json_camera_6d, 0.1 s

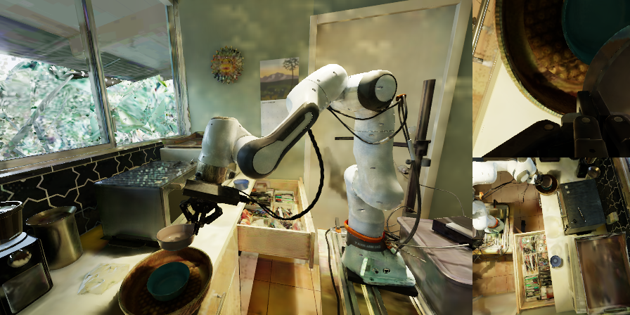R -121 219 573, -26 95 17, -96 -23 -17, 4. Camera 495, -4 -98 -21
{"arm": {"position": [-0.121, 0.219, 0.573], "rotation": [0.121, 0.207, -0.971, -0.958, -0.232, -0.169], "gripper": 0.004}}

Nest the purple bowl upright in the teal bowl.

{"arm": {"position": [-0.138, 0.249, 0.542], "rotation": [0.120, 0.208, -0.971, -0.964, -0.208, -0.163], "gripper": 0.000}}
